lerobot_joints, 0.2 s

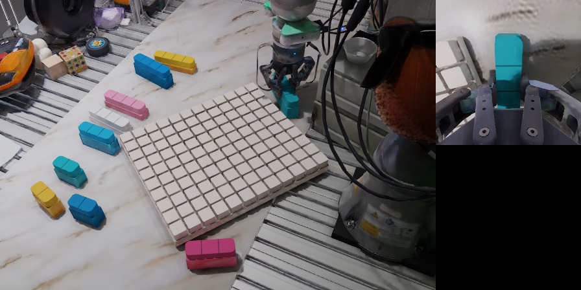R joints -36 25 -1 -119 0 36 14, 321 -242 39, -1 0 -100, -76 -65 1, 31. Camera 75 552 758, 33 -58 -75, -89 -45 -5
{"j1.pos": -36.2, "j2.pos": 24.5, "j3.pos": -0.6, "j4.pos": -119.3, "j5.pos": -0.4, "j6.pos": 36.1, "j7.pos": 13.9, "grip.pos": 37}

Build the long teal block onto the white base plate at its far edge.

{"j1.pos": -36.2, "j2.pos": 23.0, "j3.pos": -0.6, "j4.pos": -119.1, "j5.pos": -0.4, "j6.pos": 37.9, "j7.pos": 13.8, "grip.pos": 0}
